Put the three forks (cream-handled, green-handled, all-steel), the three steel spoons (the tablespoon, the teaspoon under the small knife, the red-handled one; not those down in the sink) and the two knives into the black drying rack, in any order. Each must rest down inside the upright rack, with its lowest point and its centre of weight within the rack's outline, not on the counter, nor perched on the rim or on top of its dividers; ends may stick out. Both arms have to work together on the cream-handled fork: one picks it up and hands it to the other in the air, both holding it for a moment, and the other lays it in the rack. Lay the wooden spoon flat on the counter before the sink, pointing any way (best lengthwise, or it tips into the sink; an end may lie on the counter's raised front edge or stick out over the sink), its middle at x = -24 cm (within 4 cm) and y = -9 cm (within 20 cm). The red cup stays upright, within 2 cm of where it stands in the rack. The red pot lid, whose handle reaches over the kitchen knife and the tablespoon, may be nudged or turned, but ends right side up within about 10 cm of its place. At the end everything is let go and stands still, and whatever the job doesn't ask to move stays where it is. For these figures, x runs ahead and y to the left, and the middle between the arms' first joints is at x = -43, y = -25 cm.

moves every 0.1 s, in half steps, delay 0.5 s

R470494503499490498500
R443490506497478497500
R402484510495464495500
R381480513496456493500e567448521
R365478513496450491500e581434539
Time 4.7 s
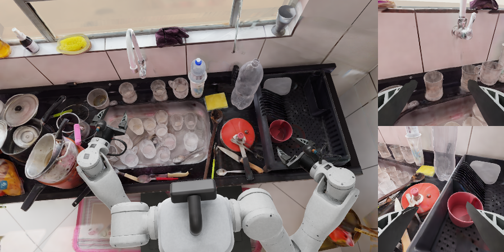C569 R596751327460556572588501548082e591755220 L420749365519526595598501480083e441778247

R364486508491448487500
R360492499488446481500
R362498489490446473500
R370516467488446460500e573370626
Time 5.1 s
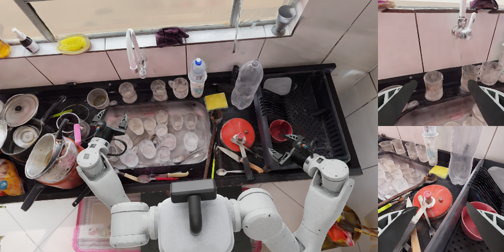C569 R581748329449558563578500563082e598751224 L420749365519526595598501480083e441778247

R379530450486446449500e555326646
R397548434486450441500
R415556429488456435500
R436550434493466440500
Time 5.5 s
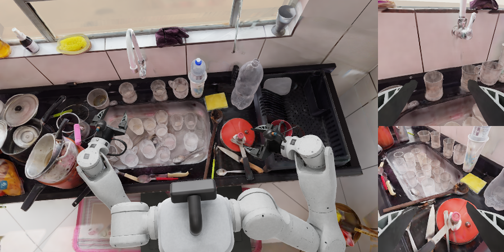C569 R553745330437568537549498587082e614736240 L420749365519526595598501480083e441778247

R456548445496472443500e366300618
R471536460496478460500
R477522478498484475500
R488510491499492489500e447458520
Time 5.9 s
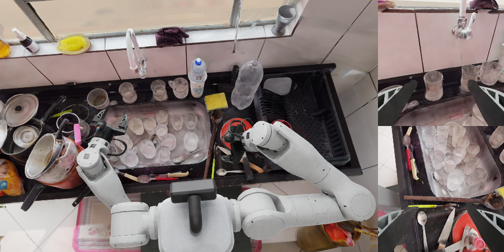C569 R528751320457590509513497599082e621702269 L420749365519526595598501480083e441778247

R496502499e480476499
hold
hold
hold
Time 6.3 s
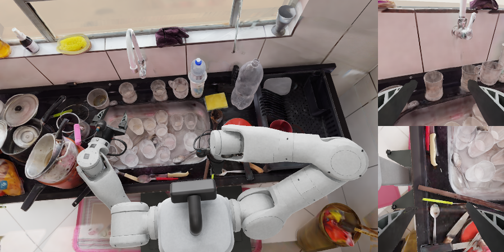C569 R519759309488599500494500600082e601667291 L420749365519526595598501480083e441778247

R478514496501502496460
R454528492501502494460
R430550484500498492460e371456552
R412564480500498492478e333454548
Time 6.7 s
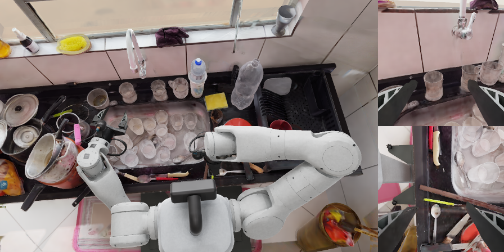C569 R518760308491600499491500600082e595663294 L420749365519526595598501480083e441778247

R421572480502498490491
R425570479502498492500
R443554481e383504513
R458538485499500496500e412500498
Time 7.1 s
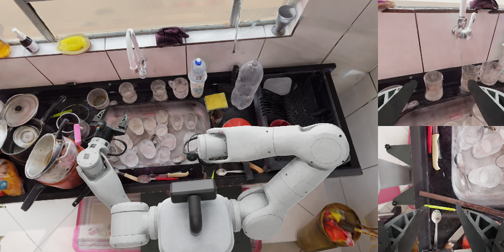C569 R511764307493600499493500600043e584660299 L420749365519526595598501480083e441778247

R484518498
R493506502
hold
hold
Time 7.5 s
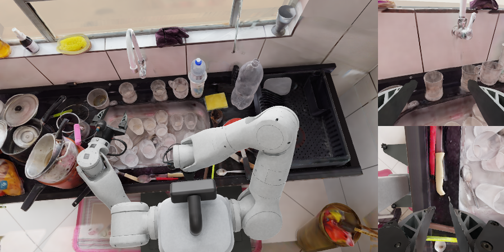C569 R495778302498600500493500600028e554656307 L420749365519526595598501480083e441778247

hold
R498526500
R498552500
R501556496
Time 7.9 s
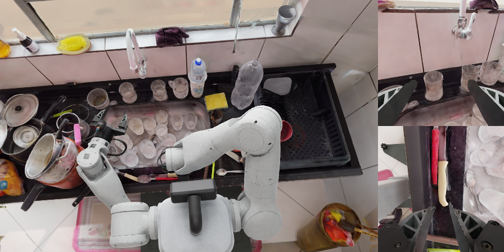C569 R491781301500600500493500600028e544657307 L420749365519526595598501480083e441778247

R500550498
R500538500
R502530499
R500516500
R500506500
R500500500502500500471
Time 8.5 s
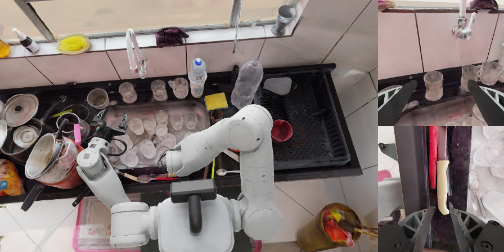C569 R491790301500600500493500600028e539661311 L420749365519526595598501480083e441778247

R500500500500500500472
R501500496500500500483
R500500500500500500483
R500500500500500500483
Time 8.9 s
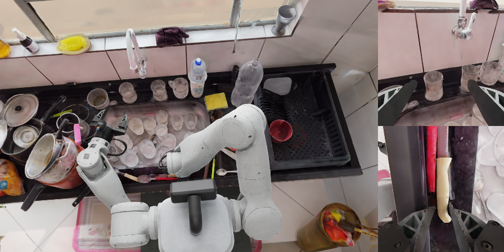C569 R491795301500600500493500600028e537665313 L420749365519526595598501480083e441778247

hold
hold
hold
hold
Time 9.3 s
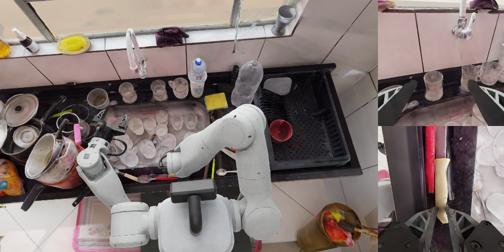C569 R491795301500600500493500600017e536665313 L420749365519526595598501480083e441778247

R511496507
R519492515
R524480519
R523468516
R517450515
R514438512
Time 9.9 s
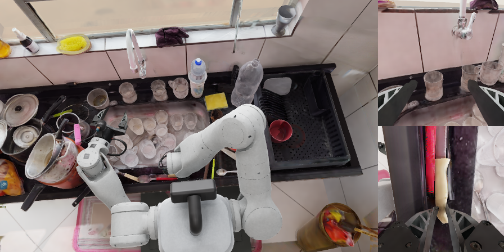C569 R491795302500600500493500600017e537664313 L420749365519526595598501480083e441778247

R506446510
R504460507
R503478503
R500492502
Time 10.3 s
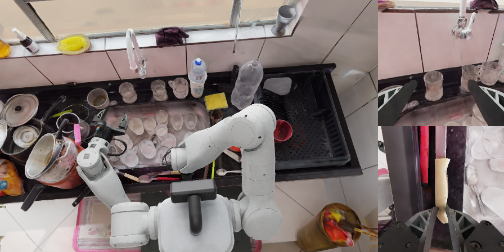C569 R495790305501600500494500600017e543661311 L420749365519526595598501480083e441778247

hold
hold
R527492507
R556484514
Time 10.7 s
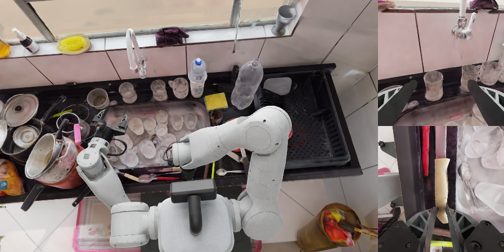C569 R497781306500600500494500600017e550656307 L420749365519526595598501480083e441778247

R594476520
R616470522496502499490
R631466521e619480423
R635462520496504499490e612482403
R638460517497504497490
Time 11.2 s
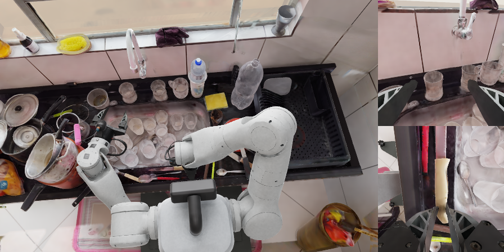C569 R501779307500600500493500600017e556655305 L420749365519526595598501480083e441778247

R635462514496504499490
R635462514494504500490
R636460516496506499490
R639462521498506500490e550520410
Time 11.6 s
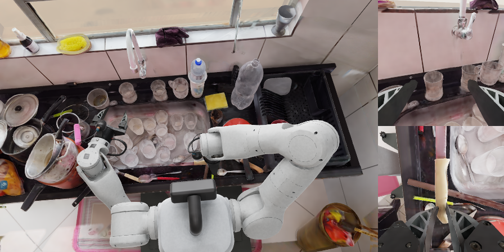C569 R525773312501600498492502600017e578652294 L420749365519526595598501480083e441778247

R638468519496506499490e541526428
R637476521496506499490
R642478520496506499490
R644486518496506499490
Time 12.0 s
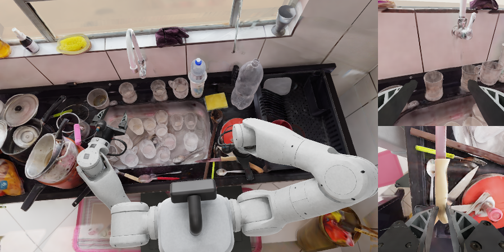C569 R553765315502600494492507599017e595652273 L420749365519526595598501480083e441778247

R644492518496504499490e522522493
R643496516494504499490e523524506
R644498517497504497490
R645510515497504497490
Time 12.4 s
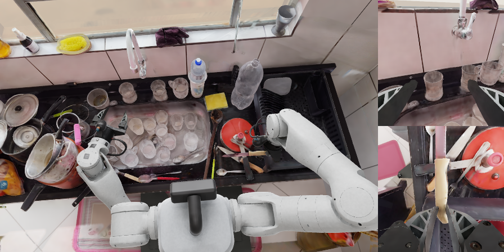C569 R582759318504599490493510599017e602655259 L420749365519526595598501480083e441778247

R643518514494504499490
R623550511494504499490
R603578510497504497490e525550554
R555604504e523552547
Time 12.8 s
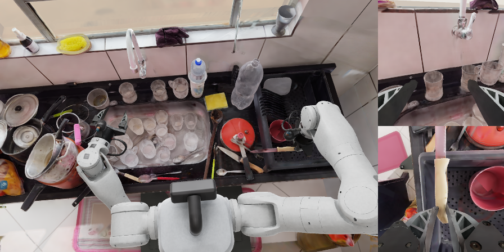C569 R611757322504599487494513599017e606660259 L420749365519526595598501480083e441778247

R521616499
R500596498
R499570498
R502548500
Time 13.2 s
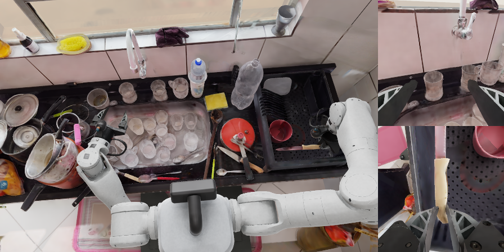C569 R638764325506599484495516599017e611668266 L420749365519526595598501480083e441778247

R500540498
R502520500500500500514
R500506500500500500512
R501500502500500500509
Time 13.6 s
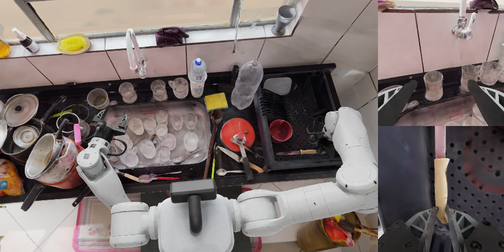C569 R643784325506598483496517598017e616678273 L420749365519526595598501480083e441778247

hold
hold
hold
hold
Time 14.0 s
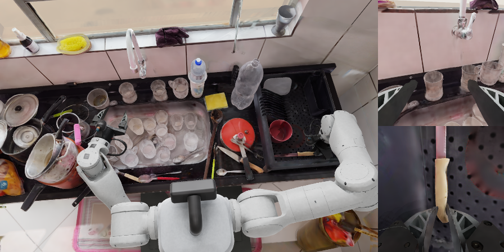C569 R643791325506598483496517598023e617682274 L420749365519526595598501480083e441778247

hold
hold
hold
R500472500
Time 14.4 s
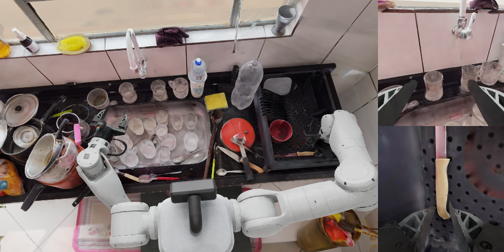C569 R643791325506598483496517598027e617681274 L420749365519526595598501480083e441778247

R500446500
R489410501
R478390498
R445394496504500499491
R416408491504498499491
R387442483503496503495
R373470482
R363490479503496503500
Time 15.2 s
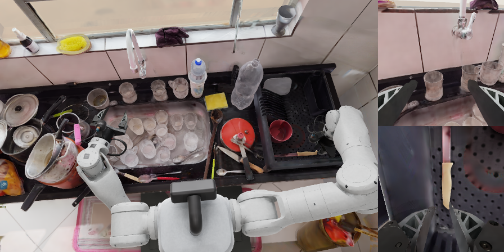C569 R641777325505598482496518598027e614674271 L420749365519526595598501480083e441778247

R364496482506494501500
R365502480504496501500
R363504479504496501500
R364508482504494501500
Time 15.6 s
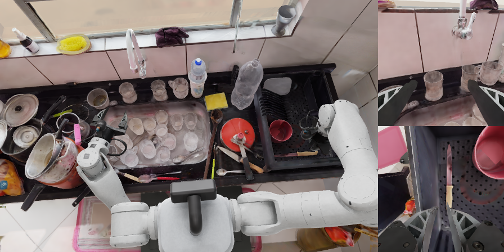C569 R623762323505599485496515599019e607662263 L420749365519526595598501480083e441778247

R365510480504494501500e512512519
R365516478503494503500e517522537
R363522479503494505500
R367526478504494501500
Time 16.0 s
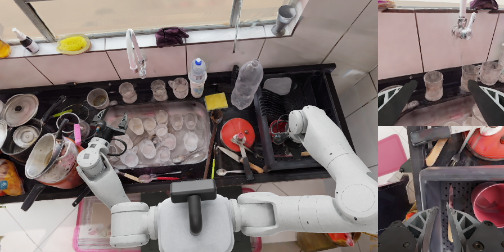C569 R595761319504599488495512599019e603657260 L420749365519526595598501480083e441778247

R368528476502494500500
R368530474501492502500
R370530477502494500500
R370532475502494500500
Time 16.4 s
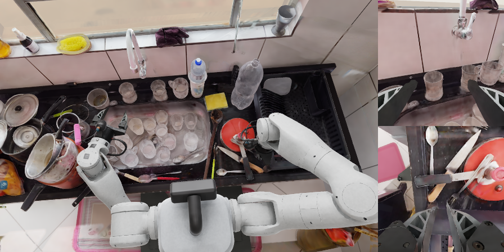C569 R567764316503600491493509599019e603658265 L420749365519526595598501480083e441778247

R370532477502492500500
R370530477502494500500e366492587
R369530479503494503500e346482562
R372528484506494501500
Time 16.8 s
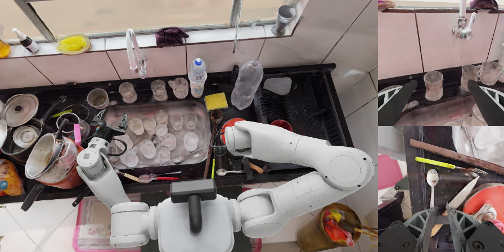C569 R540769312502600494492506600019e597660285 L420749365519526595598501480083e441778247

R372528484504496499500
R380526486504496501500e355498502
R392524487e370496485
R425516495
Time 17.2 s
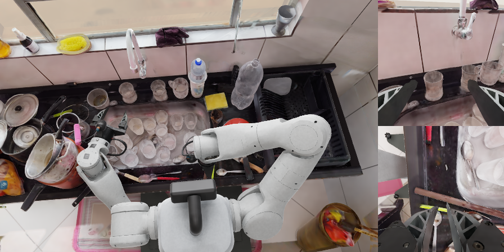C569 R512775307501600496490504599019e575661306 L420749365519526595598501480083e441778247

R443510496504498501500
R471506499
R492502498e484494490
Re492492492
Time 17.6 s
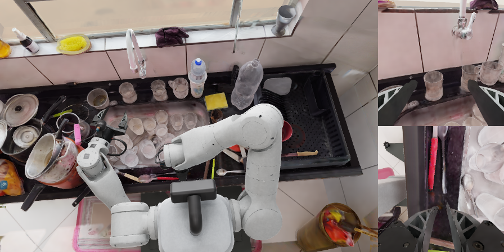C569 R487781304500600498488502599019e546660311 L420749365519526595598501480083e441778247

hold
hold
hold
R503526503500498498500
